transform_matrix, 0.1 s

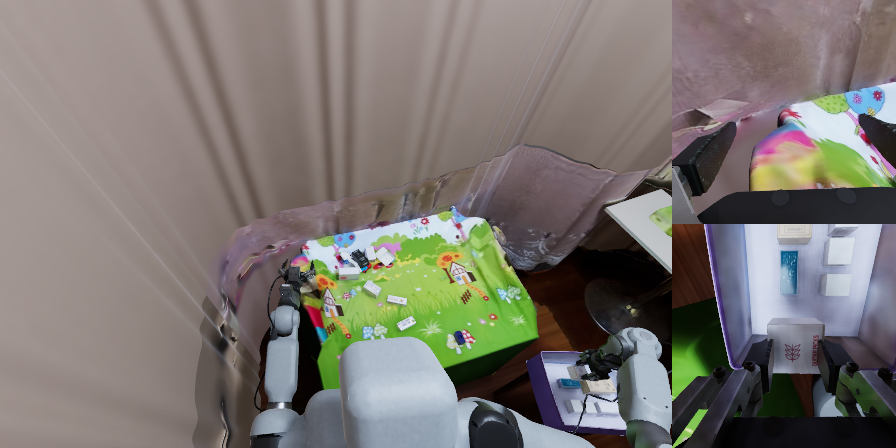R 179 -756 76, 0 0 -100, -99 10 0, 36. L 664 204 158, 95 -14 -26, -14 -99 1, 100. Camera -63 73 1290, 62 -2 -78, -6 -100 -3
right matrix: -0.104 -0.995 -0.001 0.179 -0.995 0.104 -0.005 -0.756 0.005 0.000 -1.000 0.076; gripper: 0.036
left matrix: 0.263 -0.141 0.955 0.664 -0.029 -0.990 -0.138 0.204 0.964 0.009 -0.264 0.158; gripper: 0.100

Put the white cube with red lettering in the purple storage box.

right matrix: -0.105 -0.994 -0.003 0.180 -0.994 0.105 -0.004 -0.754 0.004 0.003 -1.000 0.062; gripper: 0.000
